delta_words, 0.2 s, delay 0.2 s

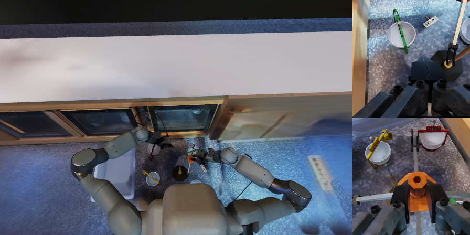R 113 1173 340, -69 71 16, 23 0 97, 18. L -18 1168 421, 65 76 -1, -3 1 -100, 0. Camera 1508, 1 87 50, 100 -1 0

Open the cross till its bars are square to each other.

R left 13 up 1 near 24 close 18 L left 2 up 3 near 5 tipaway 0
